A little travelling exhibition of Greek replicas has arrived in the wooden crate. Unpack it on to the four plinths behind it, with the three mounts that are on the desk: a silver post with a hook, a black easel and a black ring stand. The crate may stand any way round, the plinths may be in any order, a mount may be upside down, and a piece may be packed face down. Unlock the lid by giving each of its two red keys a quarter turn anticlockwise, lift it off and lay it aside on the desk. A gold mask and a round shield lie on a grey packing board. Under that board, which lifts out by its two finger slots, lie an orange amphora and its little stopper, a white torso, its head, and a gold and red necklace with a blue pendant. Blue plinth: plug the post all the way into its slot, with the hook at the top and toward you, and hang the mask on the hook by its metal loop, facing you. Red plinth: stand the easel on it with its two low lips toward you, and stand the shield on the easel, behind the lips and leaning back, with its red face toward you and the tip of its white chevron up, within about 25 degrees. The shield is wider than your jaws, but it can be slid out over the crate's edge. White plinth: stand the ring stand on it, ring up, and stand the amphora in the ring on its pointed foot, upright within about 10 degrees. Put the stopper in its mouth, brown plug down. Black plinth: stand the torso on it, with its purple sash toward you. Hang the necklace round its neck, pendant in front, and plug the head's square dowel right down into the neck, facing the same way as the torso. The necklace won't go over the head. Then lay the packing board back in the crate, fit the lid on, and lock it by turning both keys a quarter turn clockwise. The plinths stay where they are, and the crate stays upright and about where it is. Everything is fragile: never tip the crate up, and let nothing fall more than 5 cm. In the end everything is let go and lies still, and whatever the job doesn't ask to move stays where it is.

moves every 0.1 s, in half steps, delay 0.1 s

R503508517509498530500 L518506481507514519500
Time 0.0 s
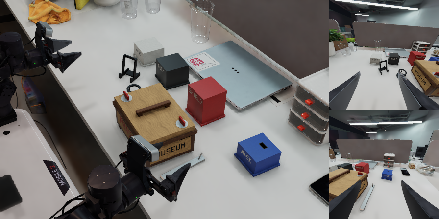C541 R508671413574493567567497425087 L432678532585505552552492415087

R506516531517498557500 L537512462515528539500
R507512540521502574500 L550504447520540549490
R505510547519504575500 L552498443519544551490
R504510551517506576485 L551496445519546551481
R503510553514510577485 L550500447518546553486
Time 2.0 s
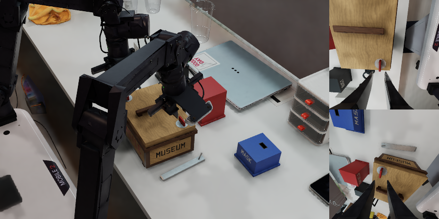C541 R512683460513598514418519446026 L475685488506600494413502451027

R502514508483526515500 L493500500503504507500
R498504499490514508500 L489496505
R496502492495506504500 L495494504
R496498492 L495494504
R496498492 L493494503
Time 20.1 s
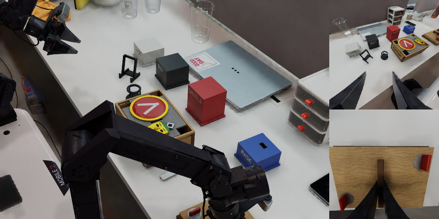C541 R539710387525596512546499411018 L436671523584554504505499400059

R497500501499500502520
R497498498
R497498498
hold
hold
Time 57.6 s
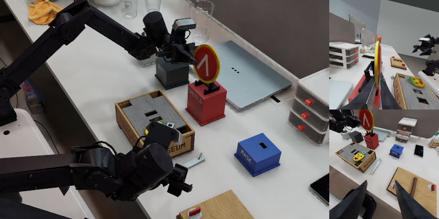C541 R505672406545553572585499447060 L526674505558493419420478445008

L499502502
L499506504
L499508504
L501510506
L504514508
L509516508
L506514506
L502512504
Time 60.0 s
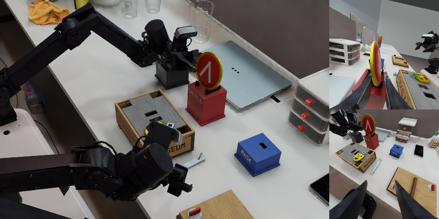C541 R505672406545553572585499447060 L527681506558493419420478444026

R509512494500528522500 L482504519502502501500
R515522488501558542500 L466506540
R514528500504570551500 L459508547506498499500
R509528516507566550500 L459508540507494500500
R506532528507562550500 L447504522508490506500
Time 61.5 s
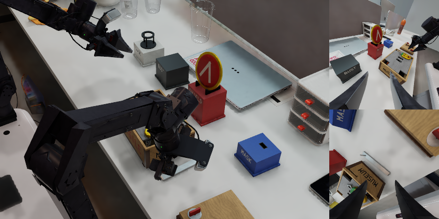C541 R508700433512596526453529417060 L467675521586534462468480408054

R504548551498556554500 L373498499518464527506
R506544542498552547500 L380496499519464525500
R506538535497546544500 L388492502519464522500
R504528522498536532500 L414494503515470517500
R503520514498526525500 L440498501513478513500
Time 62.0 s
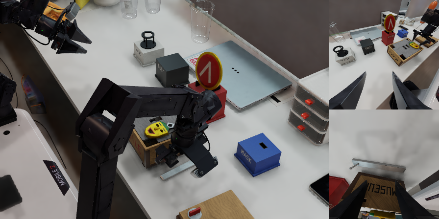C541 R510710445487596526420505441060 L440671523586551499501496400059

R499510504498514513500 L471502497504490508500
R497504498497506508500 L491504496
R496500492 L499502497
R496500492
R496500492
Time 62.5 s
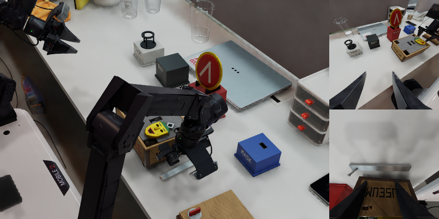C541 R511712446484595526416501446060 L436671523584554505506499400059

R494500494 L504500498
R496500495 L502498497
R498500496 L502496497
L502498497
hold
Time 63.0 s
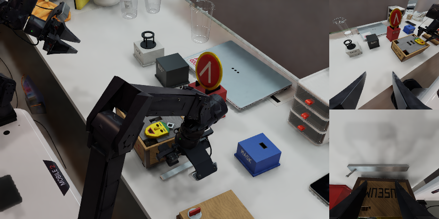C541 R510712446483595525416499446060 L436671523584554504506498400059

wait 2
R500514507
R501528513501500498500
R499538512
R497536512
R496528509
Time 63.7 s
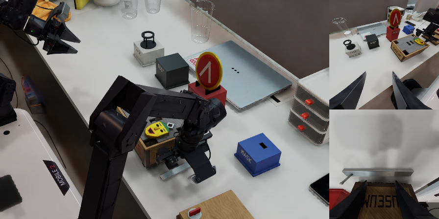C541 R510717447483595526416499446060 L436671523584554503505498400059

R496524507
R499516504
R501508503
R502506501
R502506501
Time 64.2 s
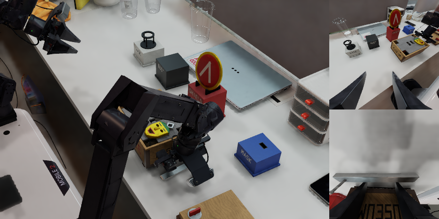C541 R509720447483595526416500446060 L436671523584554503505498400059

R502506501
R502506501
R502506501
R502506501
R503506502
R503504502
R502504501
R502506501
R502506501
R512502486490500493500
R521498468482500488500
R527498456474500485500
R528500454474500485500
R526498457477500487500
R524498461480498487500
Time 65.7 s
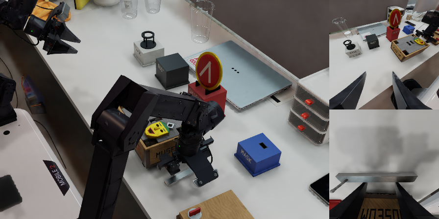C541 R514720441491599513415499447060 L436671523584554503505498400059

R524498461480498487500
R523498462480500487500
R522498464481500489500
R521496468484500492500
R513496480490500493500
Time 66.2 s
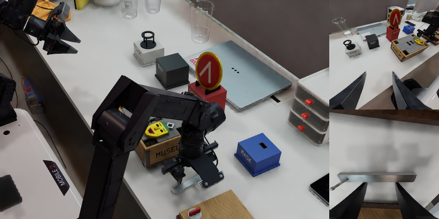C541 R518720434499600501415500447060 L436671523584554503505498400059

R505496489495498497500
R494490494494500501500
R486484496493500503500
R488462507496500499500
R496442517499500497500
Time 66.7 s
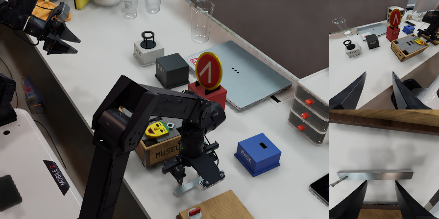C541 R517718434499600498416497446060 L436671523584554503505498400059

R501454510
R499480497
R498494492
R500496493
R502494494
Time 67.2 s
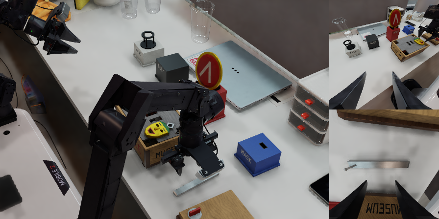C541 R517713436500600499416499446060 L436671523584554503505498400059

R502494494
R501496496
R501496498
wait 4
R501490498500474500500
R501482496500446500500
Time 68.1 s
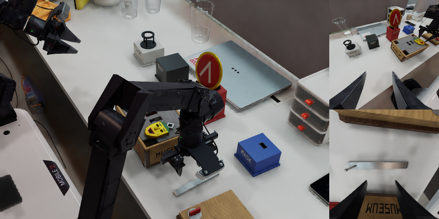C541 R517712436500600498418499443060 L436671523584554503505498400059

R501482496500430500491
R502488494499426502491
R503494492499424502491
R504496491499424502495
R504500491500424500494
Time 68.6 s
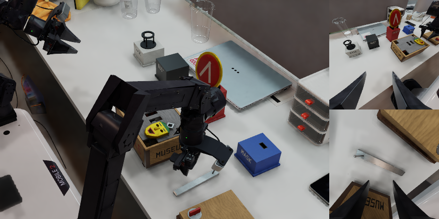C541 R518708434501600498460499408048 L436671523584554503505498400059

R501504491500424500500
R503508492500424500494
R506508492501424503495
R506508492501426503500
R504508491501428503500
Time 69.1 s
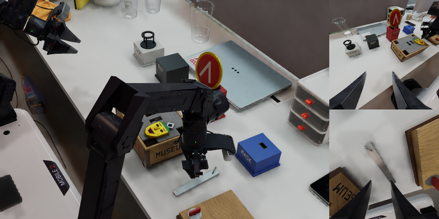C541 R519709431501600498516498401040 L436671523584554503505498400059

R500508493502436501500
R501506496502444501500
R501504498502458501500
R501504498502470501500
R500504500503484502500
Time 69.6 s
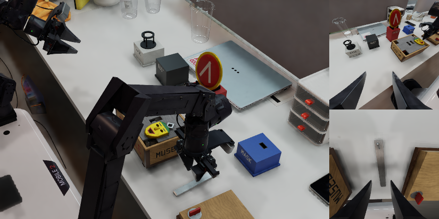C541 R520710429501600498551498414040 L436671523584554503505498400059

R499502502503492502500
R498502503
R497502505
R497502505
R497502505
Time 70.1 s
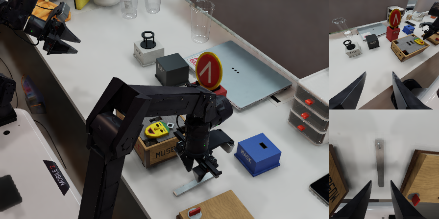C541 R520710428501600498554498416040 L436671523584554503505498400059

R498502503
hold
hold
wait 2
R502520504
R502538508502500497500
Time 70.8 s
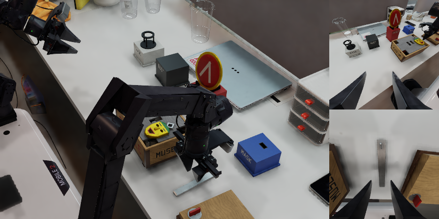C541 R520711429501600500554499416040 L436671523584554503505498400059

R501544506
R501540503
R502532501499500502500
R501526498
R499516497497500501493
